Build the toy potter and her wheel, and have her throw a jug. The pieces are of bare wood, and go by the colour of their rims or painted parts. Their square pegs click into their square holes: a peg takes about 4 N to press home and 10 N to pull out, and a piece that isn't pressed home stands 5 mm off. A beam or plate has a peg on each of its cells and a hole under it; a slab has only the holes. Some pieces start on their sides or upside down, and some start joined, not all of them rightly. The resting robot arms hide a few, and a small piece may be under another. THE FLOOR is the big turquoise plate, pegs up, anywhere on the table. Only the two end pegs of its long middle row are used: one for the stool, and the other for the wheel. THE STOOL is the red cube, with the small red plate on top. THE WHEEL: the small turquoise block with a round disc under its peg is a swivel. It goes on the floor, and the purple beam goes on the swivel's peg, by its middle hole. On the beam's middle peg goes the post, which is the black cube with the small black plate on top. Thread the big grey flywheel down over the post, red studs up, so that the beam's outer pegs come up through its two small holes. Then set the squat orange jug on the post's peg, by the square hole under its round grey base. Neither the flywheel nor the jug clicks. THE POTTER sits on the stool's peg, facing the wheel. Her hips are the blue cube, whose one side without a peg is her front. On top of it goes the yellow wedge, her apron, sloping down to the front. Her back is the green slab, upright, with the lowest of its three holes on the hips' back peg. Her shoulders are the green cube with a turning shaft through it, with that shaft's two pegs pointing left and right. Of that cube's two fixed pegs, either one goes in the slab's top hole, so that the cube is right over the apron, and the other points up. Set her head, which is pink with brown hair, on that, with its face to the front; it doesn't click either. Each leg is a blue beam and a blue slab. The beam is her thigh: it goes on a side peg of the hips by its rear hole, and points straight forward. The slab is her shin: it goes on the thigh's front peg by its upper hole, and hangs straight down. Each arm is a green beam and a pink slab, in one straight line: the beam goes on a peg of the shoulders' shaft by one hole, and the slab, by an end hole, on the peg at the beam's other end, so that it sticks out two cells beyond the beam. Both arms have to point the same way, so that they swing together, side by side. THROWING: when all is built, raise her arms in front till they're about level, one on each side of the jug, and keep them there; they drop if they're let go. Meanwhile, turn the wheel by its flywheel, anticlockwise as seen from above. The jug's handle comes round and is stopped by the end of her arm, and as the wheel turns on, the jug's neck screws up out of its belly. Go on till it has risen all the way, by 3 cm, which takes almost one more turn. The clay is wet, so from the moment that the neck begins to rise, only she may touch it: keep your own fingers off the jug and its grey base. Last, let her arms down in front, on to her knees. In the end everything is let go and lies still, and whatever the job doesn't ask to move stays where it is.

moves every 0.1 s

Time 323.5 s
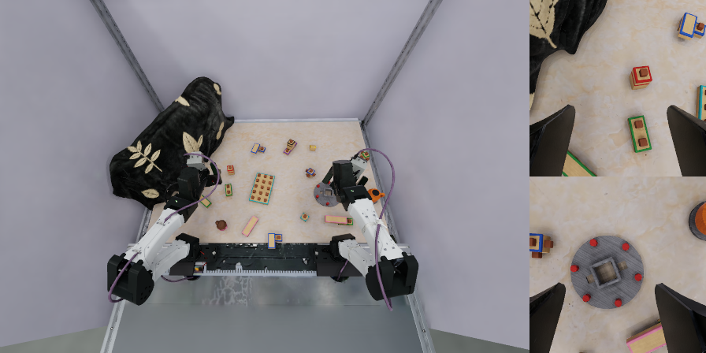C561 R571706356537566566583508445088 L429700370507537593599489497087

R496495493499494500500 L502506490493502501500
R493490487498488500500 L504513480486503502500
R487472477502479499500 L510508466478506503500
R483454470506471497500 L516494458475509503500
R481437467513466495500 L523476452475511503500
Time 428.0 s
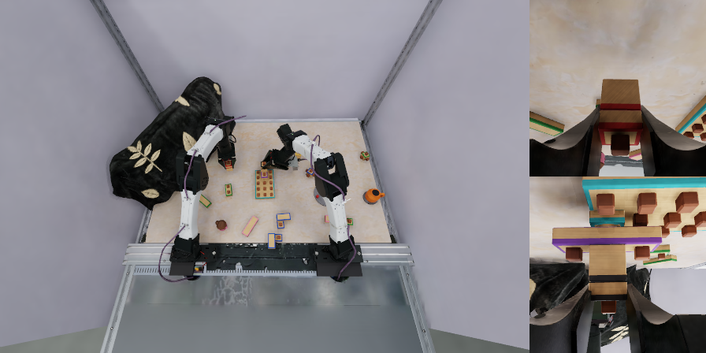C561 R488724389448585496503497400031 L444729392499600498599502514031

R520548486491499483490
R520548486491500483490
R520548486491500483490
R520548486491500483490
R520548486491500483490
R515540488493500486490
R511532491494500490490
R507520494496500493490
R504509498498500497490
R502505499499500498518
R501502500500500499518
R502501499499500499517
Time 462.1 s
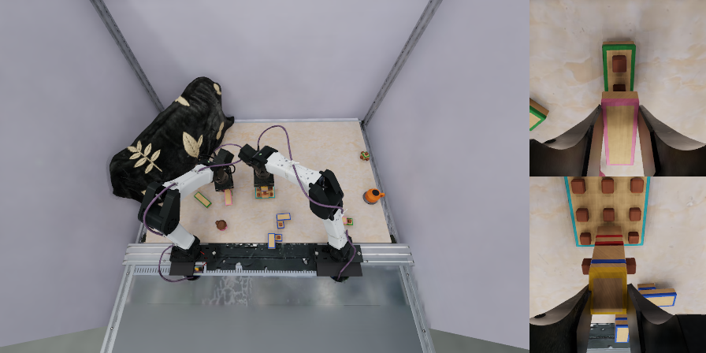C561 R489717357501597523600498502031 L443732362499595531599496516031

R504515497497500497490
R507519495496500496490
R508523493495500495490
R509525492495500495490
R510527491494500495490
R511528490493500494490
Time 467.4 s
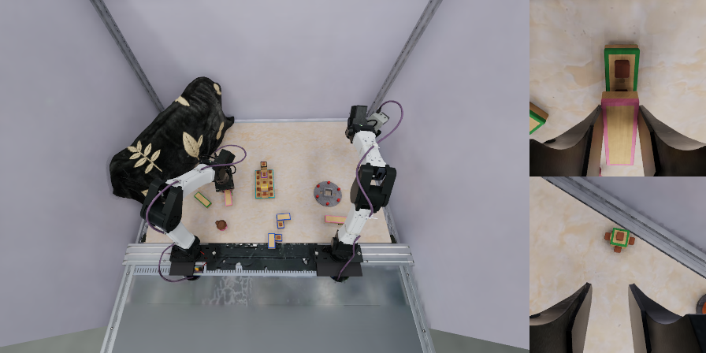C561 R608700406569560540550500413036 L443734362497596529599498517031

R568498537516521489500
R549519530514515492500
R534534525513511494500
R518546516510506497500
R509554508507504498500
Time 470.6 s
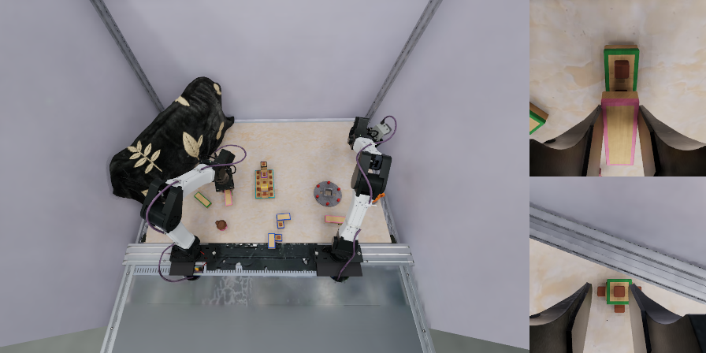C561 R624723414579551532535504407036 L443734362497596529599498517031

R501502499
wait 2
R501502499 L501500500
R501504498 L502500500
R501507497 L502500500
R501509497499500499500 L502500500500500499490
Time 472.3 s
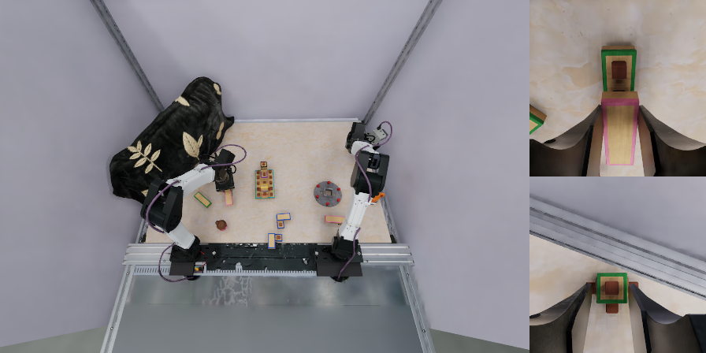C561 R624732412579553530535500406036 L443734363498596529599497517031

R501507499
R501505499
R501503499
R501502499
R501502499
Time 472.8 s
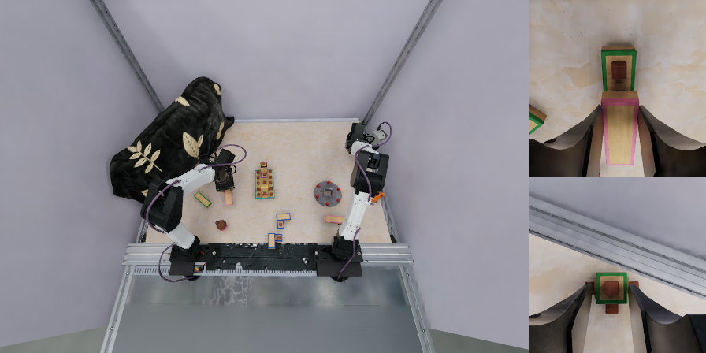C561 R624733412579554529535500406036 L443734363498596529599497517031

R501502499
R500502499
R501502499
R501502499
R501502499
R500502499
R501502499
R501502499
R500502499
R500502499
R500502499
R501502499
R501502499
R500502499
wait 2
R500501499499500500464
R500501499499500500464 L500500499
R500502499498500500476 L499502497498500500490
R500502499498500501488 L499503496497500501490
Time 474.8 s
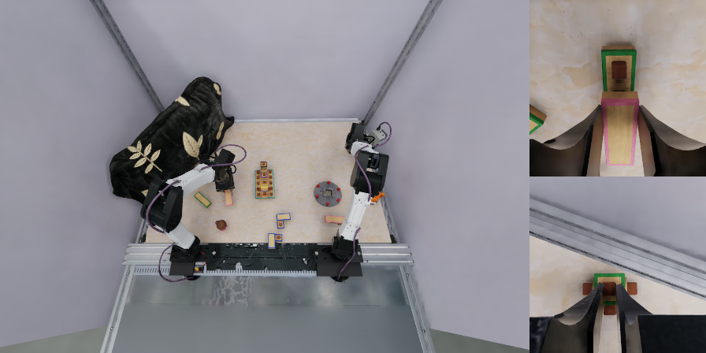C561 R624733412580553529534500406013 L443734363498596529599497517031

R500502499498499501488 L498507495496500501490
R500502499498499501488 L498511494495501502490
R499502499 L497516492493500503490
R500502499 L497519491492501504490
R500502499 L497518492493501503490
R500502499 L497514493494500503490
R500502499 L496513492494500503490
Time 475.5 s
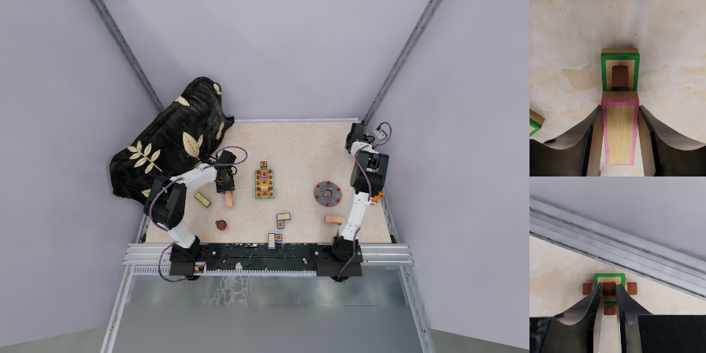C561 R624733412580553529534500406013 L443738362496597525599500517031

R500502499 L496513491494500503490
R499502499 L494515487493500503490
R499502499 L493516484493501503490
R499502499 L493517483492501504490
R499502499 L492519481492501504490
R499502499 L491521479491501504490
R500502499 L490522477490501505490
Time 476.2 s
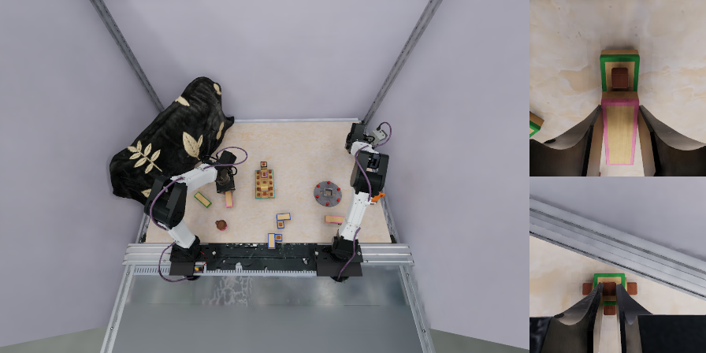C561 R624733412580553529534500406013 L443738362496597525599500517031

R499502499 L490523475490501505490
R499502499 L489524475489501505490
R499502499 L489525474489501505490
R499502499 L489525474489501505490
R500502499 L489525474489501505490
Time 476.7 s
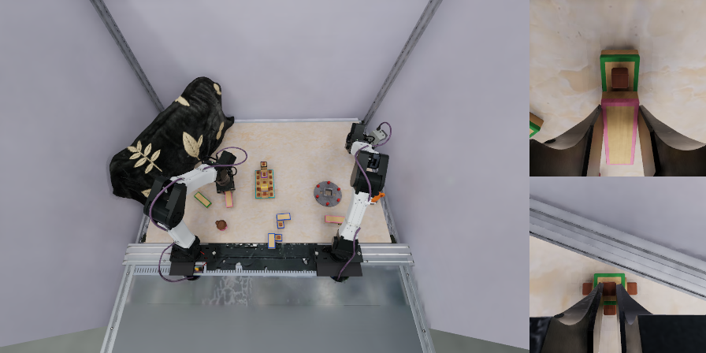C561 R624733412580553529534500406013 L443738362497597526599499517031

R499502499 L489525474488501506490
R499502500 L489525474488501506490
L489525474488501506490
L489525474488501506490
L489525474488501506490
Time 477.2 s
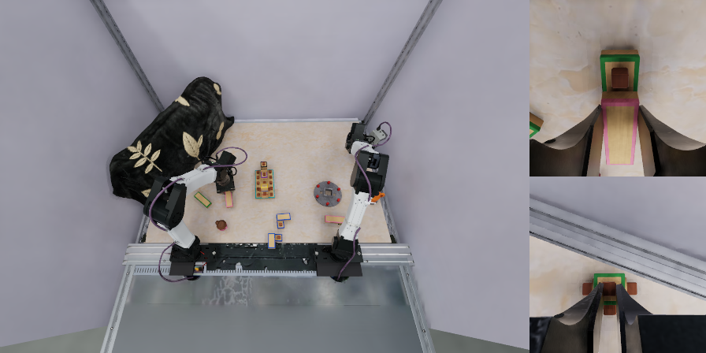C561 R624733412579553529535499406013 L443738362497596526599499517031

R499502500 L489525474488501506490
R499502500 L489525474488501506490
L489525474488501506490
L489525474488501506490
L489525474488501506490
L489525474488501506490
L489525474488501506490
L489525474488501506490
L489525474488501506490
L489525474488501506490
L489525474488501506490
L489525474488501506490
L489525474488501506490
L489525474488501506490
L489525474488501506490
L489525474488501506490
L489525474488501506490
L489525474488501506490
R499499498 L491520479490501504490
R499496496498500500490 L493514484493500503490
R498485497 L496508491496500502517
R498474498500500500490 L499501498499500500517
R487468496500493501490 L499501498500500500516
R477461496502487502490 L500499500
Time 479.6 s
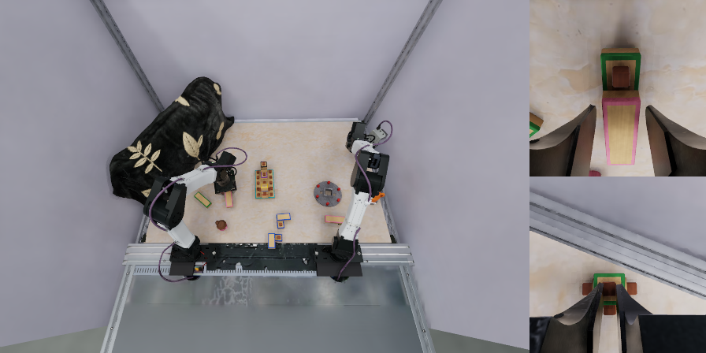C561 R624733411578556528536497407013 L443738361497597526599499517047

R458459486503478503490 L498495496499500501500
R444457479504472503490 L496491493497500502500
R431456476506467503490 L495480492497502502500
R426455479509464503490 L495470492497504502500
R426457480510464503490 L495463497498513503511
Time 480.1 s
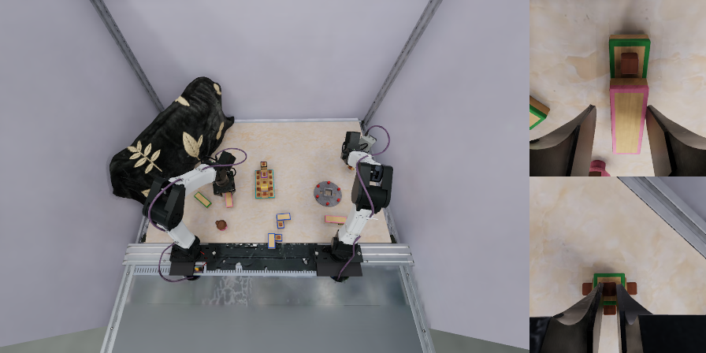C561 R601729395557569546567493426013 L442736359495597522599501516048

R428460478510464502490 L494462500499523504511
R429463477510464502490 L488474497497537507508
R428465475510464502490 L483485492494547510500
R429466474510464502490 L480491490493554511500
R429468473510464502490 L479493490492558511500
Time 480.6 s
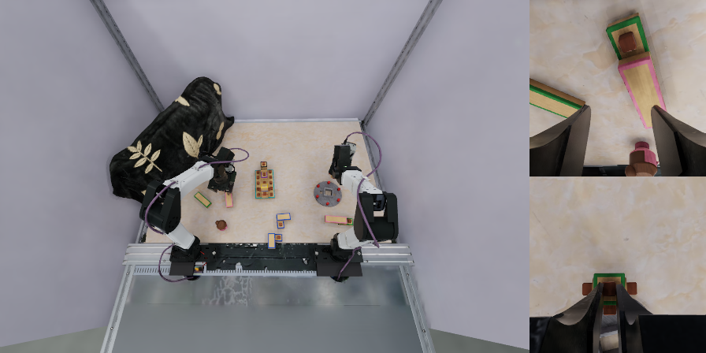C561 R576724381530572563591498459013 L439730358496598521598508480057

R428471470510464502490 L479493491493560510500
R429474468509464502490 L478494489492560510500
R428477468510464502490 L477497487492561509500
R428478469511465503490 L476499484490561509500
R429484468511466503490 L476500483490561508500
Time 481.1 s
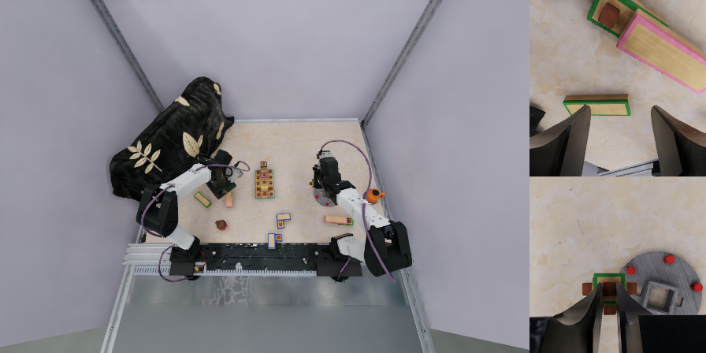C561 R549719367494570572600503505013 L432729356498599516562514423057

R430489467510467503490 L477500484490561507500
R427489467511466504490 L479500484490562505500
R424487468513464506490 L479500484490562504500
R421484469514463509490 L480501484490562503500
R419480471515463511490 L481501484490561502500
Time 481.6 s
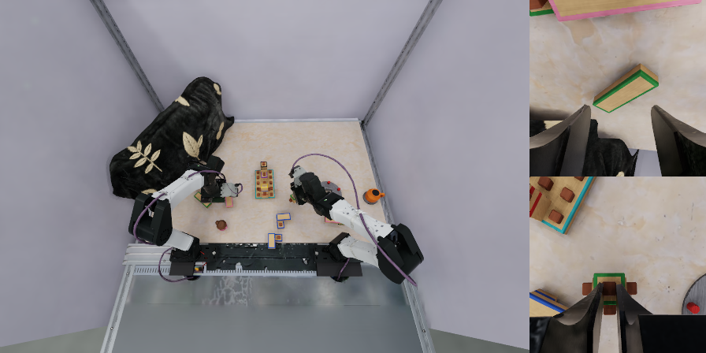C561 R519722349458569559583503555013 L422729352499600509493509401057

R417478471515464513490 L484505486492554501500
R416480469514464513490 L487509488493546501500
R416482466513463514490 L492514488493532500500
R416481465512463515490 L495516488493520500500
R417478467512465516490 L499513492495511499500
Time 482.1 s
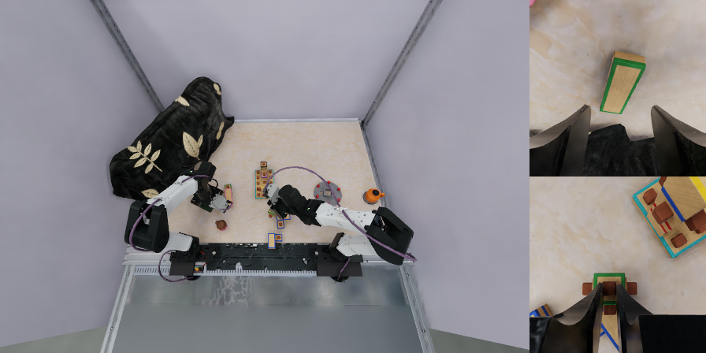C561 R495726334434566536552505585013 L417732350499600504455503411057

R416473470513467518490 L501510494497507499500
R429477478511474518490 L502507495497505499500
R439478489511481519490 L502506495497503499500
R457482500510490518490 L501505494496503499500
R468486505509495516490 L501505494496502499500
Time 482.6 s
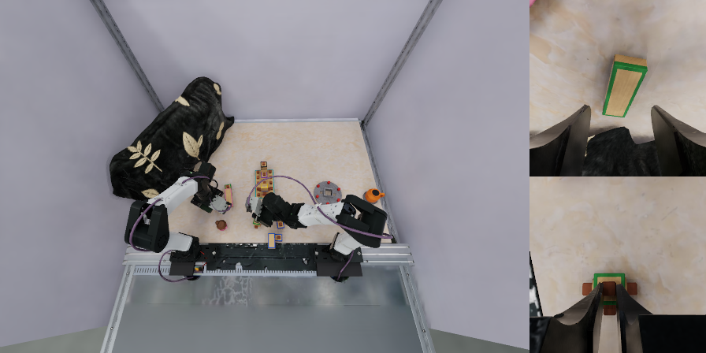C561 R476732324423562515522504597013 L417733350499600505451503413057

R477489505507498513490 L501505493496502499500
R485497502505499509490 L501505493496502499500
R490499500504499507490 L501505492496502499500
R494500499503499506490 L501505492495502499500
R496500498503500504490 L501505492495502499500
